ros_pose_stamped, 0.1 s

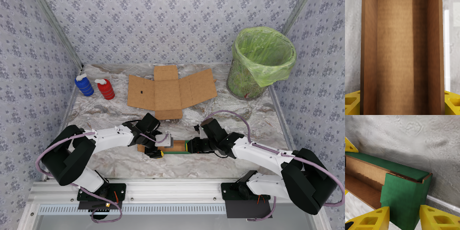R 185 -88 44, 19 56 -81, 16 -83 -53, 29. L 196 56 14, 2 -48 -88, -100 0 -3, 57. Camera -112 -1 853, 50 0 -87, 0 -100 -1
right_pose: {position: {x: 0.1845, y: -0.0882, z: 0.0441}, orientation: {x: -0.950, y: -0.052, z: -0.114, w: 0.288}}
right_gripper: {position: 0.0290}
left_pose: {position: {x: 0.1957, y: 0.0560, z: 0.0139}, orientation: {x: 0.682, y: -0.688, z: 0.184, w: 0.166}}
left_gripper: {position: 0.0566}

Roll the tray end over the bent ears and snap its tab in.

right_pose: {position: {x: 0.1951, y: -0.0874, z: 0.0425}, orientation: {x: -0.960, y: -0.024, z: -0.125, w: 0.250}}
right_gripper: {position: 0.0301}
left_pose: {position: {x: 0.1900, y: 0.0519, z: 0.0119}, orientation: {x: 0.683, y: -0.686, z: 0.178, w: 0.178}}
left_gripper: {position: 0.0456}
